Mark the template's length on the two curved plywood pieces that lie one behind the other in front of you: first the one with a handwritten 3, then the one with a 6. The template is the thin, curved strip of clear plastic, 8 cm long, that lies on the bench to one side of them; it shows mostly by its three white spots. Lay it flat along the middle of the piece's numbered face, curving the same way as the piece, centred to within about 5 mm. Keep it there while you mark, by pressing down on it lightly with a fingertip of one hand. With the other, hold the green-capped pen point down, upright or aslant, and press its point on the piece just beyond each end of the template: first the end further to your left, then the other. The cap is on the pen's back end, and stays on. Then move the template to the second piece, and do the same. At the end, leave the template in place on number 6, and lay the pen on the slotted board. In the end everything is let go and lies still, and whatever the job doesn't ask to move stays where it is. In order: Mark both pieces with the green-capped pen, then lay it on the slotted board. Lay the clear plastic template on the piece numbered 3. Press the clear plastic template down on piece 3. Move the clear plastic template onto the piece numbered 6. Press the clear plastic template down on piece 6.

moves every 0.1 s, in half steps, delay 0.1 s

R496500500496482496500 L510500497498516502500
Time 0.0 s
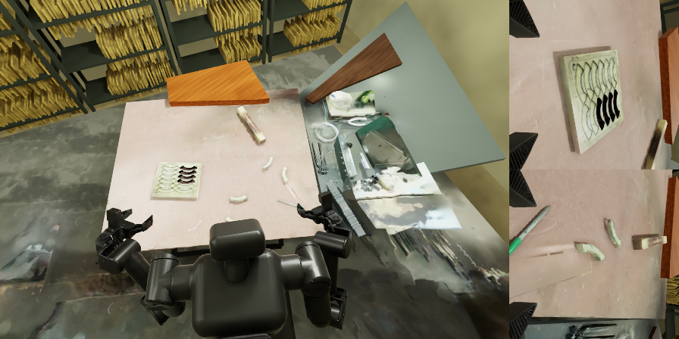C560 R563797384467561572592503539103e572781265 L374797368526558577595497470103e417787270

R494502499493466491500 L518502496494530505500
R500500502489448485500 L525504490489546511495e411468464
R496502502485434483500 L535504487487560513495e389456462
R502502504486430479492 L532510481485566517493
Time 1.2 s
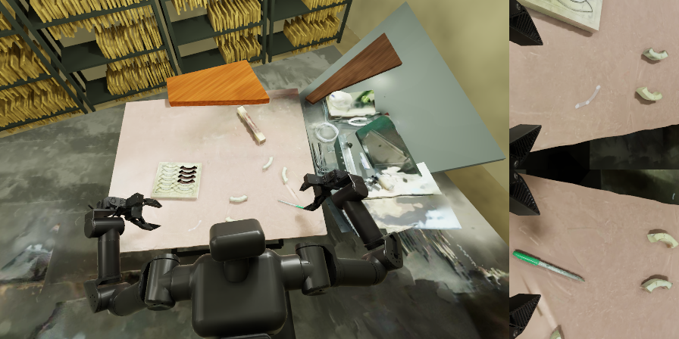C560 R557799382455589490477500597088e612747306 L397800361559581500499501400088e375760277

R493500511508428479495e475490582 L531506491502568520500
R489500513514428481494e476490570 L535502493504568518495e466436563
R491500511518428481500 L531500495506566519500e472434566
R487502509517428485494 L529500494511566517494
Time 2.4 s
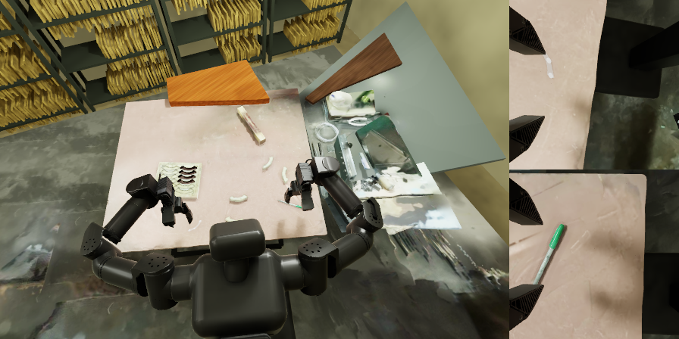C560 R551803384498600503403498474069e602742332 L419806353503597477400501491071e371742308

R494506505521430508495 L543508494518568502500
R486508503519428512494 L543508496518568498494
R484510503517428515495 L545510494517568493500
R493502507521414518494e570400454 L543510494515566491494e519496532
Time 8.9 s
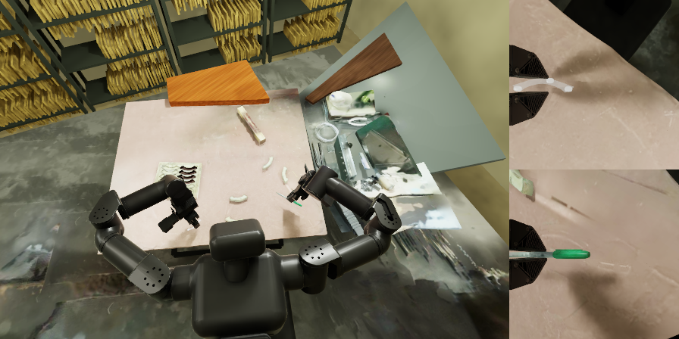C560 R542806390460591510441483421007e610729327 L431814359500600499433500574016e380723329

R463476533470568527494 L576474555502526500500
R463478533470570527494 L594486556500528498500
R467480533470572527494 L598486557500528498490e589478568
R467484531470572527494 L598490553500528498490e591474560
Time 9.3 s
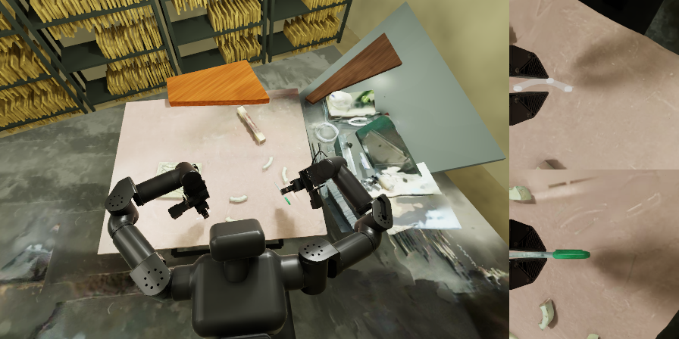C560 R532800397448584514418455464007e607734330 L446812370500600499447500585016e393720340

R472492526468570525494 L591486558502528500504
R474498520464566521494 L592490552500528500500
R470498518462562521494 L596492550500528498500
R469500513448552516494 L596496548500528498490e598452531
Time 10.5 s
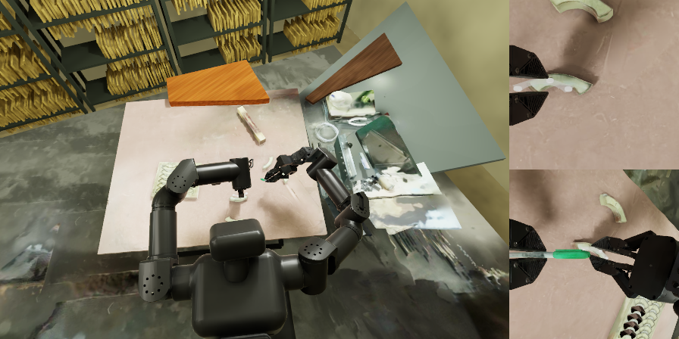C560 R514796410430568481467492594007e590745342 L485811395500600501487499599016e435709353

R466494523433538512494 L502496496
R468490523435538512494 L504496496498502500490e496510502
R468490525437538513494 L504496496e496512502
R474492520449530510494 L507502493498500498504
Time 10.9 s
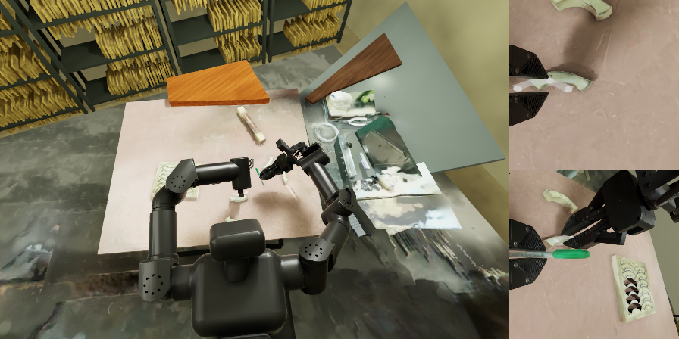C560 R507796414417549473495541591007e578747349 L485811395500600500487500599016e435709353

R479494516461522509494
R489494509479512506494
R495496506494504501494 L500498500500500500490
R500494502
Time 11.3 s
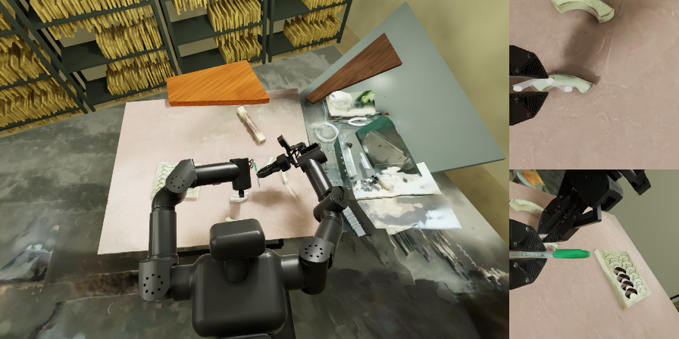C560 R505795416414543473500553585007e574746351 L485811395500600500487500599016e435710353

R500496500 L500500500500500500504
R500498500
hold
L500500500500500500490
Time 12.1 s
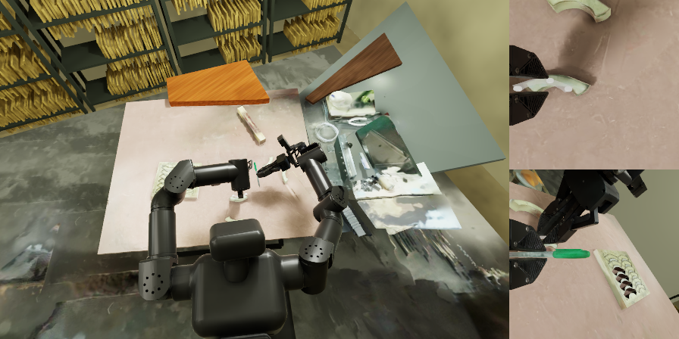C560 R505795416414543473500553585007e573746351 L483813394500600500487500599016e433712354

L488520497500500500490
L496514500
L500510502500500500504
L500508502
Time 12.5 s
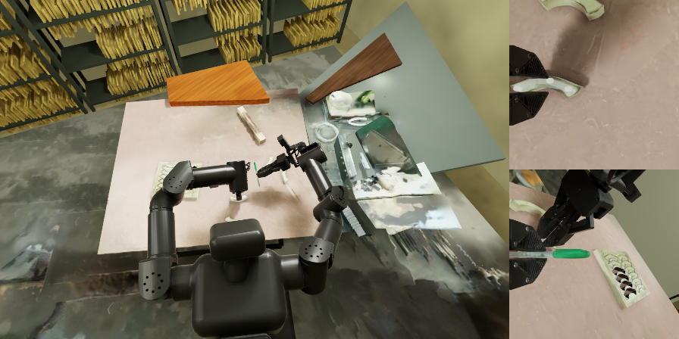C560 R505795416414543473500553585007e573746351 L481816394500600500487500599016e432714354

L500504500
L502502500502502500490
hold
L500500502500500500504
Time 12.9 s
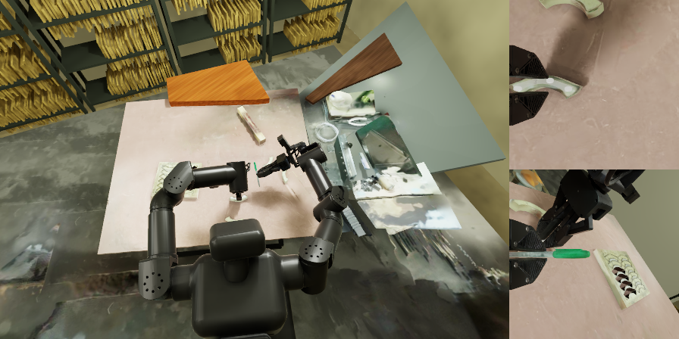C560 R505795416414543473500553585007e573746351 L482817394500600500487500599016e432714354

hold
Le498510500
L502500500500500500490e498510500
L503502494
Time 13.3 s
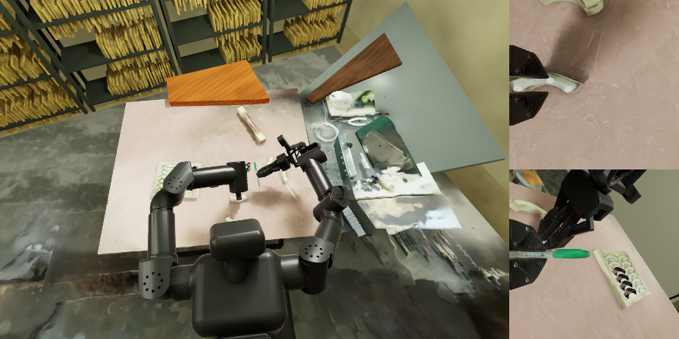C560 R505795416414543473500553585007e573746351 L482817394500600501487499599016e432714354

L500500498500500500504
hold
hold
L500500502500500500490
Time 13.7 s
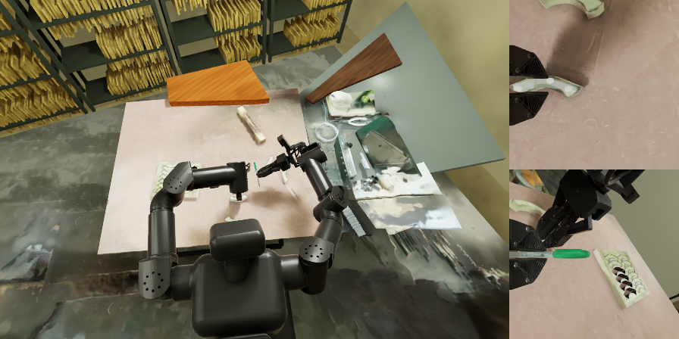C560 R505795416414543473500553585007e573746351 L482817394500600500487500599016e431715354

hold
L500500500500500500504
hold
hold
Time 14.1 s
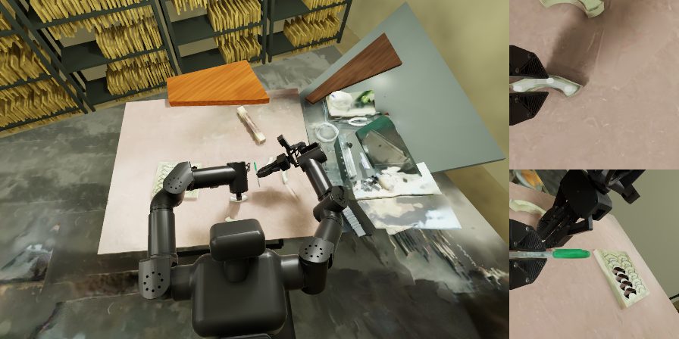C560 R505795416414543473500553585007e573746351 L482817394500600500487500599016e431715354

L500500500500500500514
L500500500500500500507
L500500500500500500505
hold
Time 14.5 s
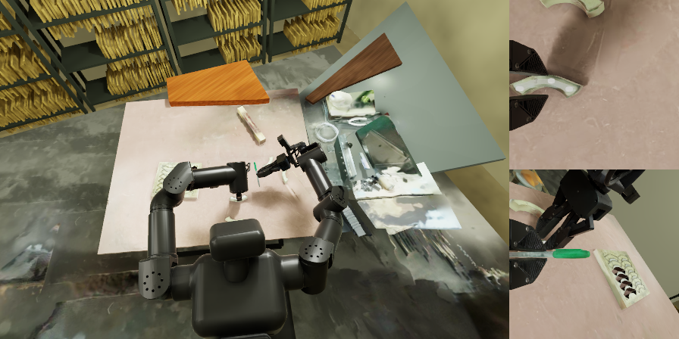C560 R505795416414543473500553585007e573746351 L482817394500600500487500599023e431715354

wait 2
L500494500
L500486500
L500488500
L500492502
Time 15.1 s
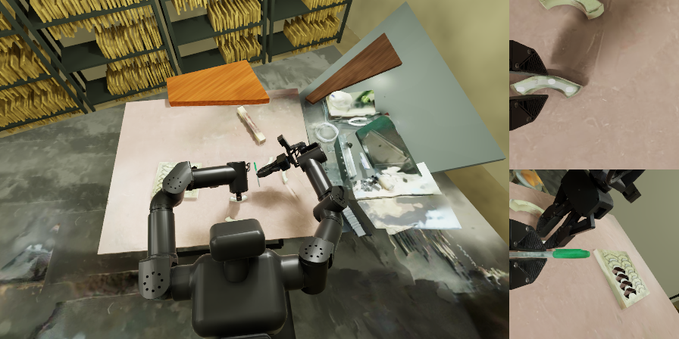C560 R505795416414543473500553585007e573746351 L482816394500600500487500599023e431714353

hold
hold
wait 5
R488502499 L502500500510502497500
R476504500 L502498502523502494500
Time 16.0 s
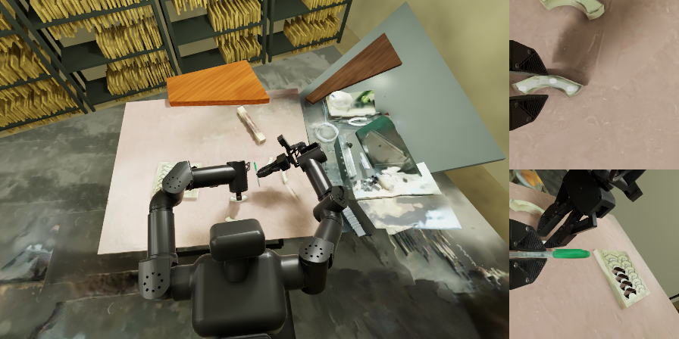C560 R505795416414543474500553585007e573746352 L482815395501600504488496599023e429715353

R458506498 L504498496529504490500
R448508498 L506500495529504488500
R438510497 L507500491529504486500
R430510496 L505500492531504487500e443526485
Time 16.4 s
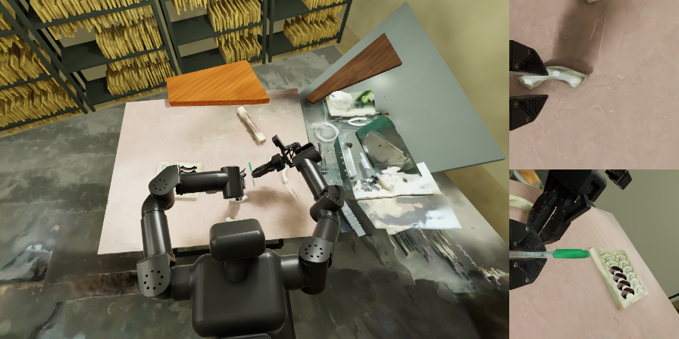C560 R495796416414543474500553585007e569747353 L483813396508596527489473596023e418720351

R424508493 L505502490529506486495e449520484
R424508493 L500500496531506489495
R424502491 L500502496529504490500
R423498489 L505502492525504490500
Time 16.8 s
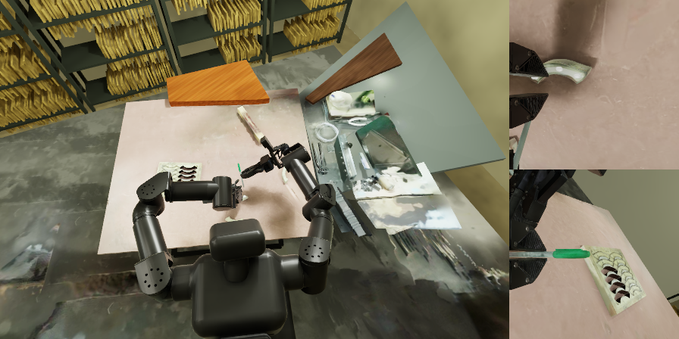C560 R481798416414543474501553585007e561748354 L483813396517586548490453588019e409725348

R427496488 L505506494513502493500e485506493
R429494484 L501514492e498494500
R452498474 L496508504
R469502461 L500506504
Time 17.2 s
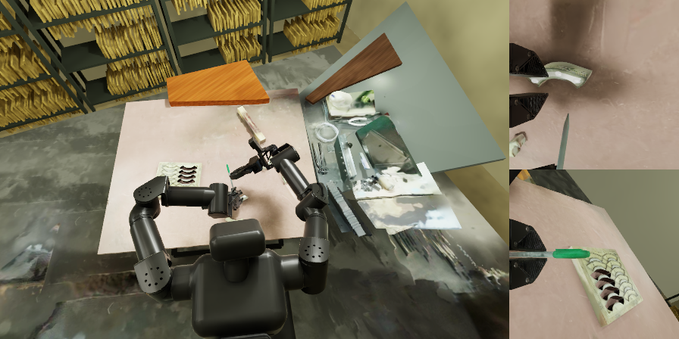C560 R468797413414543474500552585007e557750354 L484814395520583552489449585019e406727347

R489512461 L502506502
R497512464 L502506500
R500506478 L502506498
R501504490 L502508498
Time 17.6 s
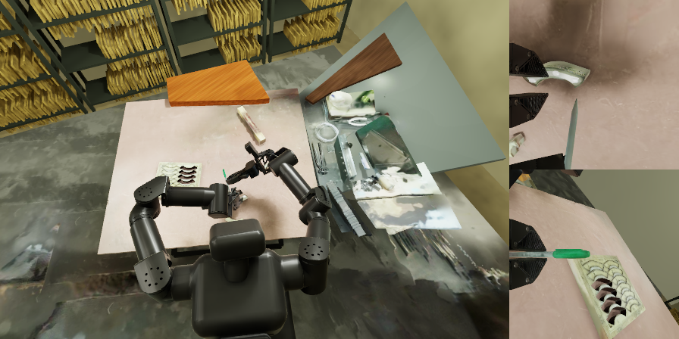C560 R467798407414543473500553585007e560753352 L483815395520583553489449585019e406727347

L502508498
L500508496
L500508496
L500508496e506496503
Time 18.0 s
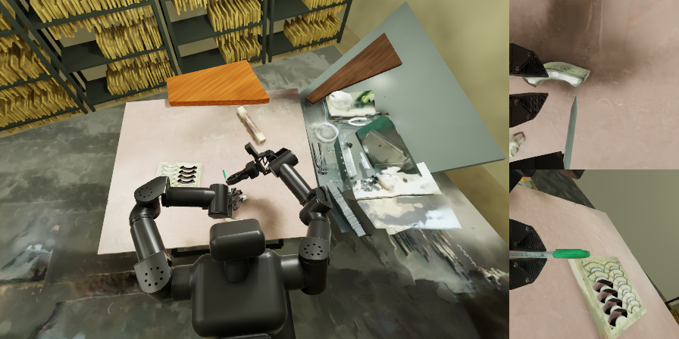C560 R467798407414543473500553585007e561753351 L484815396520582553489448585019e406727347

L500508496e506496503
L499508494
L499508494
L499508494
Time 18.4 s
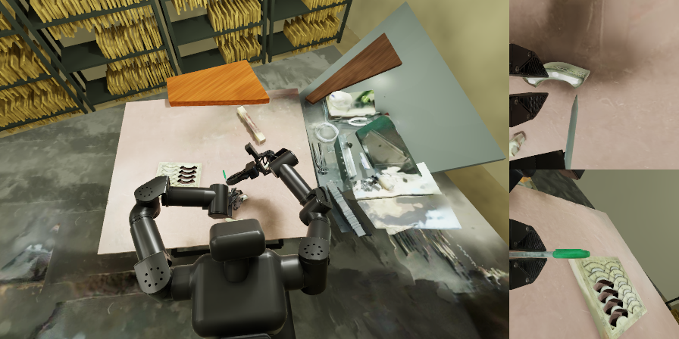C560 R467799406414543473500553585007e561754351 L484815396520582554489448584018e406726347

L499508494
L498506496
L498506496
L498506496
L498506496
L499506494
L499506494
R501508494 L498506496
R503518488 L498506496
R503524484 L499506494
R503524484 L499506494
R501516488 L498506496
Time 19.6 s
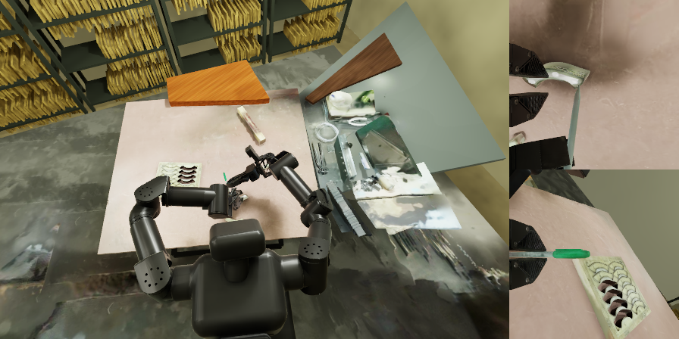C560 R467802404414543473500553585007e562755350 L484815396520582554489448584018e406726347

R503510494 L498506496
R500508500 L499506494
R500508500 L499506494
R500510498 L498506496
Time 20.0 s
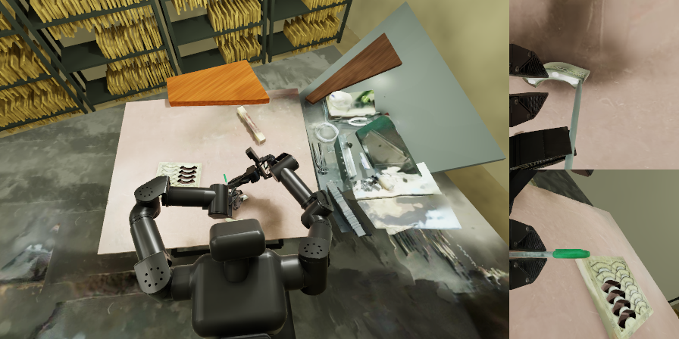C560 R468804404413543474500553585007e563756349 L484815396520582554489448584018e406726347

R498508498 L498506496
R498508498 L499506494
R500508498 L499506494
R500508498 L498506496
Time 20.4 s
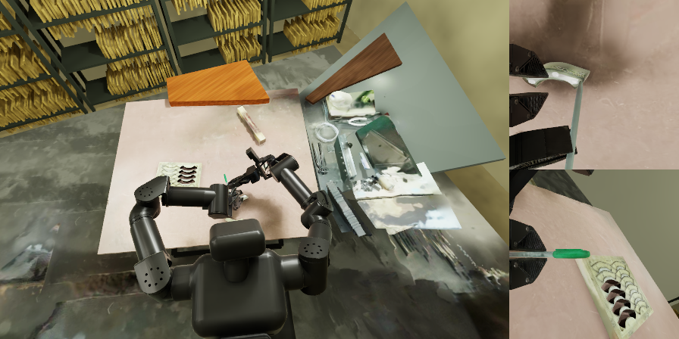C560 R467804404413542473499552585007e562756349 L484815396520582554489448584018e406726347

R500508498 L498506496
R500506498 L499506494
R502506498 L499506494
R502506498 L498506496
R502506498 L498506496
R502504498 L499506494
R502504498 L499506494
R500504498 L498506496
R500504498 L498506496
R502504498 L499506494
R502504498 L499506494
R502498498 L498506496
R502492498 L498506496
R499482516 L499506494
R495470534 L499506494
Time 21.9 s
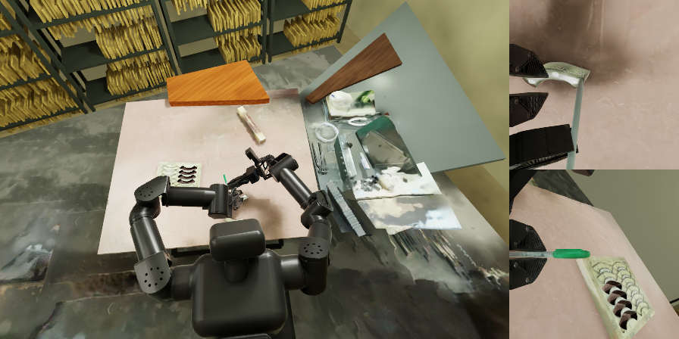C560 R468804405414543473500553584007e561754350 L484815396520582554489448584018e406726347

R519466556 L498506496
R544464566 L498506496
R580476553 L499506494
R592478530 L499506494
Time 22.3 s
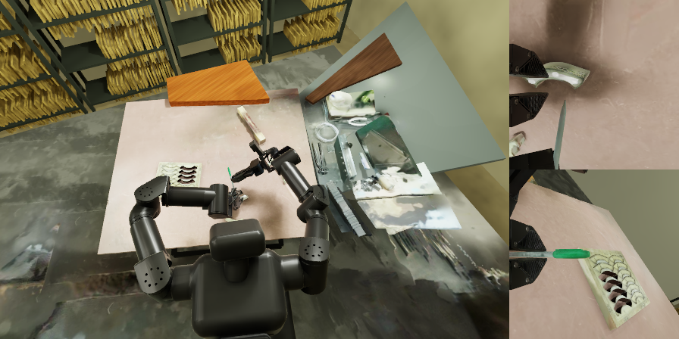C560 R476800413414543472499553585007e561751353 L484815396520582554489448584018e406726347

R585494497 L499506494
R563502473 L498506496
R532508453 L498506496
R518510451 L499506494
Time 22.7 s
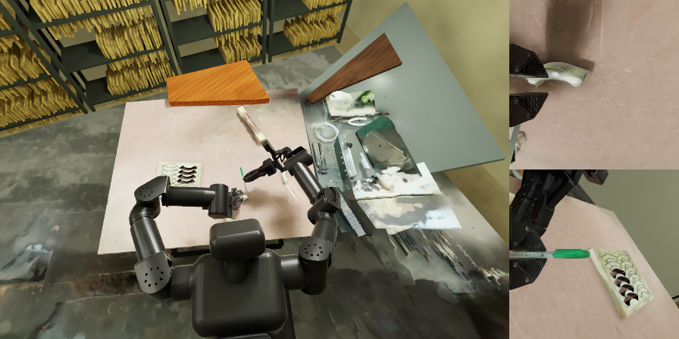C560 R490802408414544473501553585007e571752349 L484815396520582554489448584018e406726347

R505500470 L499506494
R501492490 L498506496
R498486502 L498506496
R498488504 L499506494
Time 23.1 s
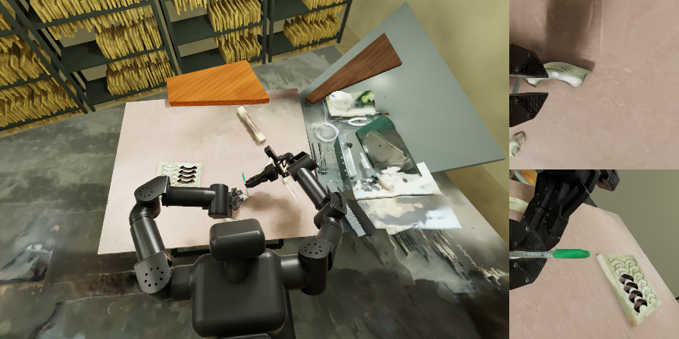C560 R490803405414544473500553585007e575754346 L484815396520582554489448584018e406726347

R498488504 L499506494
R498488504 L498506496
R500490504 L498506496
R500494502 L499506494
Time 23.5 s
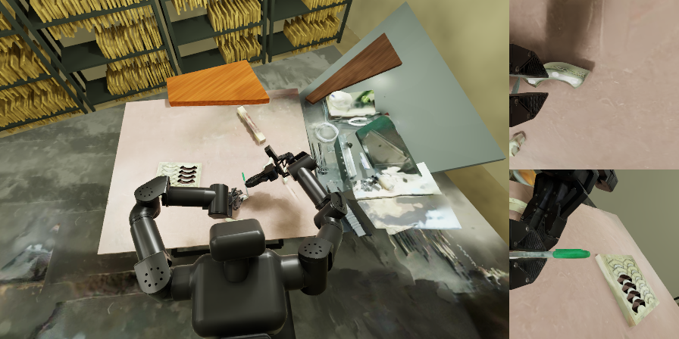C560 R490802406414543473500553585007e575754346 L484815396520582554489448584018e406726347

R500496502 L499506494
L498506496
L499506494
L499506494
L498506496
L499506494
R494504501 L499506494
R488510503 L498506496
R490512501 L498506496
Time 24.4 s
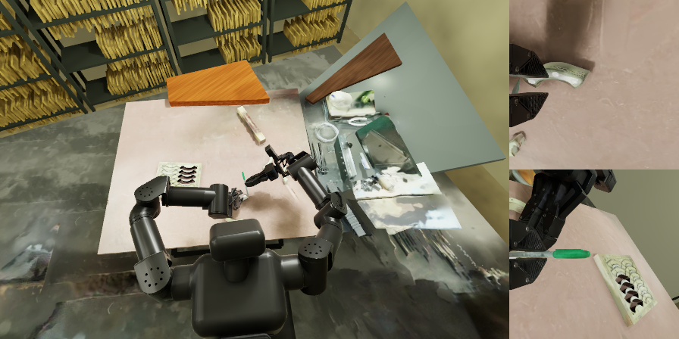C560 R489802407413542473500553585007e574754346 L484815396520582554489448584018e406726347

R494512497 L499506494
R498512498 L499506494
R498512498 L499506494
R500514496 L499506494
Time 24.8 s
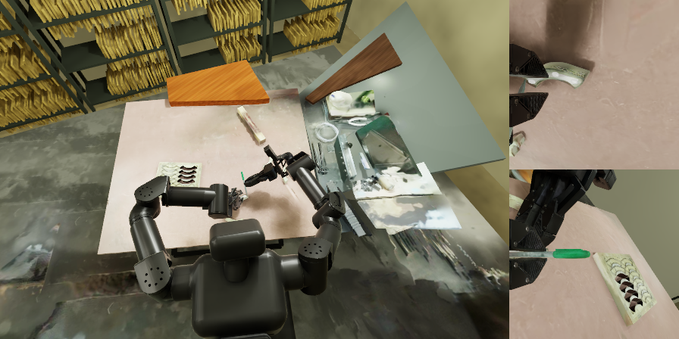C560 R489803407413543474500552585007e573754347 L484815396520582554489448584018e406726347

R501512494 L499506494
R499510494 L498506496
R498508496 L498506496
R498508496 L499506494
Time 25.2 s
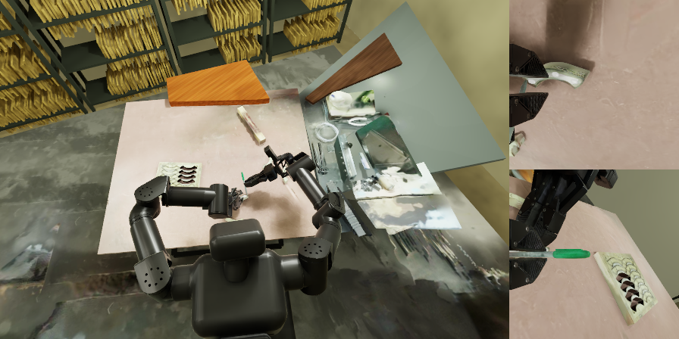C560 R489804407413542473499552585007e573754347 L484815396520582554489448584018e406726347

R498508496 L499506494
R498508496 L499506494
R498508496 L499506494
R500508496 L498506496
R500506496 L499506494
R500506496 L499506494
R500506496 L499506494
R500506496 L499506494
R500506496 L499506494
R500506496 L499506494
R500506496 L499506494
R500506496 L499506494
R500506496 L499506494
R502506498 L499506494
R502506500 L499506494
R502506500 L499506494
R502506498 L499506494
R502500498 L499506494
R502494498 L499506494
